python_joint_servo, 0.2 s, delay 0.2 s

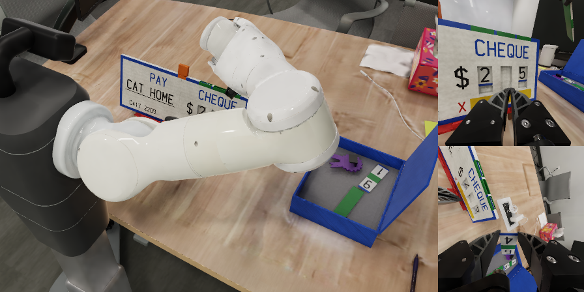R joints -115 30 117 -126 61 49 13, 446 -241 300, 59 1 -81, 77 -32 56, 33. L joints 51 -69 8 -102 -50 -13 67, 400 -117 115, 90 -38 -20, -37 -92 11, 0. Camera -346 -552 1009, 59 31 -74, 47 -88 0
right.servo_j([-2.012, 0.525, 2.050, -2.200, 1.056, 0.853, 0.226])
right.gripper.move(0.033)
left.servo_j([0.886, -1.206, 0.136, -1.784, -0.868, -0.234, 1.166])
left.gripper.move(0.000)

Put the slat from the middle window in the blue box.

right.servo_j([-1.740, 0.598, 1.591, -2.211, 0.514, 0.430, 0.496])
right.gripper.move(0.000)
